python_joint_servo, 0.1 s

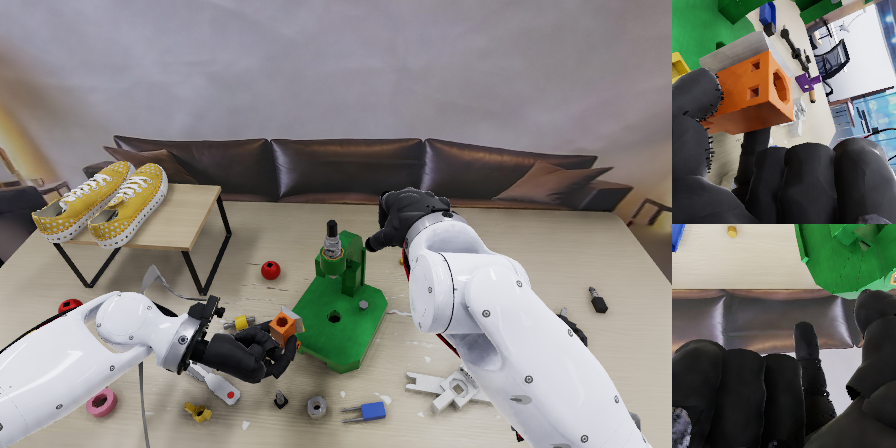R joints -74 -66 59 -121 -74 38 45, 494 -81 271, 31 56 -77, -87 49 0, 34, tips -46 -124 197, -25 -162 197, -42 -128 96, -29 -131 86, -8 -124 83. L joints 65 -44 -40 -81 157 24 67, 413 86 105, 72 -48 -50, -55 -83 0, 29, tips -16 133 201, -10 166 186, -28 134 93, -16 135 89, 2 128 78. Camera 83 -17 686, 72 1 -69, 1 -100 -1
right.servo_j([-1.297, -1.148, 1.032, -2.118, -1.284, 0.663, 0.781])
right.gripper.move(0.034)
right.move_thumb(-0.046, -0.124, 0.197)
right.move_index(-0.025, -0.162, 0.197)
right.move_middle(-0.042, -0.128, 0.096)
right.move_ring(-0.029, -0.131, 0.086)
right.move_little(-0.008, -0.124, 0.083)
left.servo_j([1.128, -0.776, -0.692, -1.416, 2.747, 0.415, 1.171])
left.gripper.move(0.029)
left.move_thumb(-0.016, 0.133, 0.201)
left.move_index(-0.010, 0.166, 0.186)
left.move_middle(-0.028, 0.134, 0.093)
left.move_ring(-0.016, 0.135, 0.089)
left.move_little(0.002, 0.128, 0.078)

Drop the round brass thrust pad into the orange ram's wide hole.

right.servo_j([-1.281, -1.135, 1.043, -2.029, -1.268, 0.626, 0.760])
right.gripper.move(0.037)
left.servo_j([1.101, -0.830, -0.657, -1.430, 2.781, 0.404, 1.199])
left.gripper.move(0.000)
left.move_thumb(-0.017, 0.134, 0.200)
left.move_index(-0.011, 0.166, 0.186)
